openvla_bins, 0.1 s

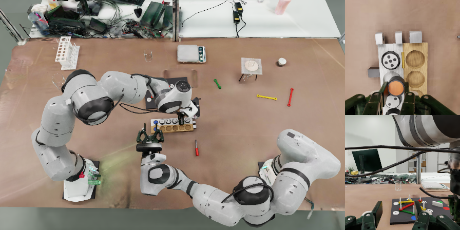R -114 53 1226, -3 -89 45, 100 -3 1, 56. L 48 31 1376, -1 48 88, 3 88 -48, 29. Camera 1286, 0 -45 -89

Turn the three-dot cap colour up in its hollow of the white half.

128 128 127 128 128 128 162 128 128 128 128 128 128 0
